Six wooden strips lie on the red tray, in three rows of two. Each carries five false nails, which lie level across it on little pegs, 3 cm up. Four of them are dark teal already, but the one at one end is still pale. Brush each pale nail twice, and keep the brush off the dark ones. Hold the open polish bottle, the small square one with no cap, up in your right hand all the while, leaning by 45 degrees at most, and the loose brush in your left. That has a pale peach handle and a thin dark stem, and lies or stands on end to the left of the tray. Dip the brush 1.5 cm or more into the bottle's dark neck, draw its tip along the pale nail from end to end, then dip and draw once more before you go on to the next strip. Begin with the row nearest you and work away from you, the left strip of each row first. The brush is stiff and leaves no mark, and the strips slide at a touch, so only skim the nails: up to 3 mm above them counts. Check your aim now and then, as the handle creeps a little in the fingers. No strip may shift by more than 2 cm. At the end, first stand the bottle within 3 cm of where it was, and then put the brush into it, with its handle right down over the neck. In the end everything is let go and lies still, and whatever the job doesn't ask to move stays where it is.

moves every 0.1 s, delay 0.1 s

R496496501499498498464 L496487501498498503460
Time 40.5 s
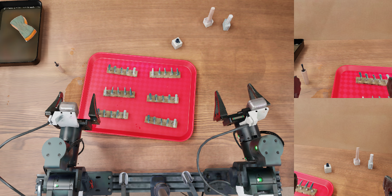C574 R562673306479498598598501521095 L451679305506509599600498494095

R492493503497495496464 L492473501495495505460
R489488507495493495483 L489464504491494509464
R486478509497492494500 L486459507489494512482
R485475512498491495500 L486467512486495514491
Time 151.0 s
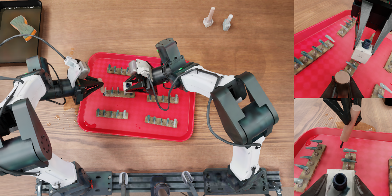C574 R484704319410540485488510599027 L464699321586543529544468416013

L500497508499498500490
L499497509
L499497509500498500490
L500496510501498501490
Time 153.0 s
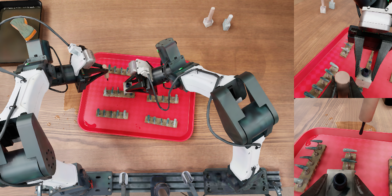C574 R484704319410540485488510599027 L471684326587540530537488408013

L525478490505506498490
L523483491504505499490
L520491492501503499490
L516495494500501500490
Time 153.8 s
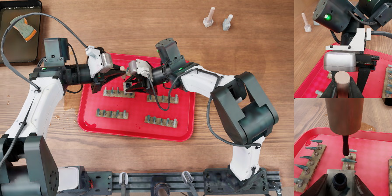C574 R484704319410540485488510599027 L485678322591535523525497403013

L503504500
L503506500498502499490
L502507500497501499490
L502508499497501499490
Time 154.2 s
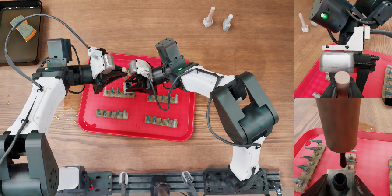C574 R484704319410540485488510599027 L486679322592534521524497403013

L502508499497500500490
L501506499
L500504500
L499503501
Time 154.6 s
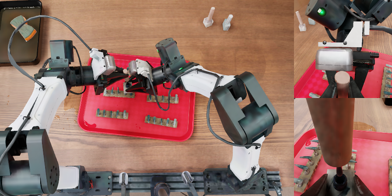C574 R484704319410540485488510599027 L487681321592534519523495403013

L499503501
L500503501
L499502501
L499502501
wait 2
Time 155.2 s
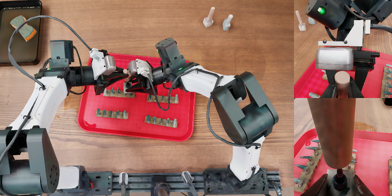C574 R484704319410540485488510599027 L487681321592534519522494403013

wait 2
L499503501498499500490
L499506502496499500490
L498509503496499500490
L498509503496499500490
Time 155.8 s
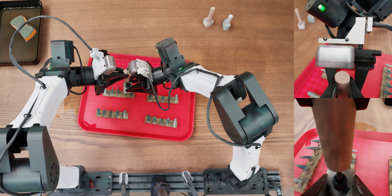C574 R484704319410540485488510599027 L487682321592534519523492403013

L498508503497499501490
L498507502497499501490
L498507502497499501490
L499507502497500500490
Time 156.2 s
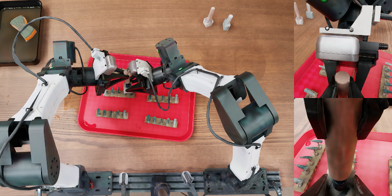C574 R484704319410540485488510599027 L487685322592535517523488403013

L500508501
L500507501498500500490
L500503500
hold
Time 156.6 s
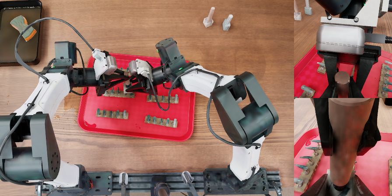C574 R484704319410540485488510599027 L487688322592536516523484404013

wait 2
L500490500504500500490
L500480499508500500490
L500472497511500501490
L500466496514500501490
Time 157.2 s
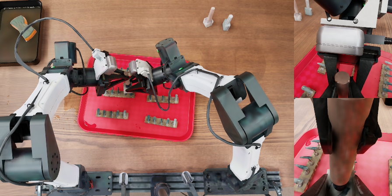C574 R484704319410540485488510599027 L487686322592535517523486404013

L500471496512500501490
L500478497509500501490
L486488503502496502490
L471494508497492504490
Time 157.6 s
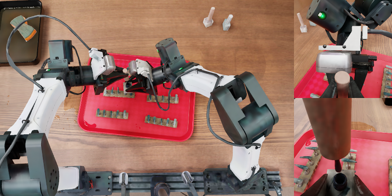C574 R484704319410540485488510599027 L486679321592534520523495403013

L467494513497491504490
L463499516499490505490
L461507510496490505490
L465508507496491504490
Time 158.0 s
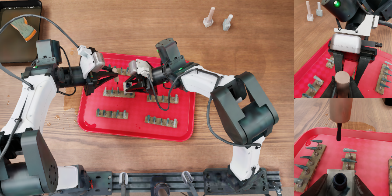C574 R484704319410540485488510599027 L477680321589539525533483407013

L469514504495492504490
L473520499493493502490
L479518498494495502490
L482518499496495502490
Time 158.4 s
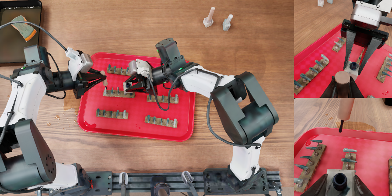C574 R484704319410540485488510599027 L468686322586543529542474413013

L483518500496495502490
L484519500495494501490
L485519501496495501490
L489516500497496501490
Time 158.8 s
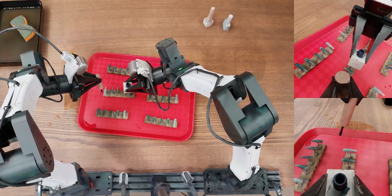C574 R484704319410540485488510599027 L464692321584545531547469417013

L490514500497496501490
L498508500500500500490
L503504500503502498490
L506502501505504498490
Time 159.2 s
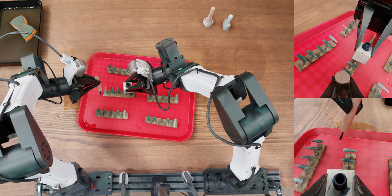C574 R484704319410540485488510599027 L462696321583546531548467419013

L506502499504503497490
L506503498502503497490
L506504497500503497490
L505505497500503497490
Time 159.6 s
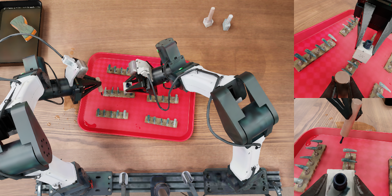C574 R484704319410540485488510599027 L463698321584545530547467418013

L504502498501502498490
L504499498
L504497499
L503496499502501498490
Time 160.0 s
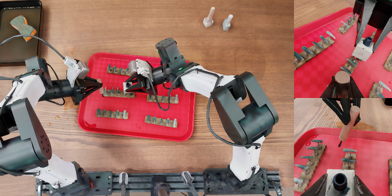C574 R484704319410540485488510599027 L463700321585545528546465418013

L502496500502501498490
L502496500502501498490
L502496500
L502497500
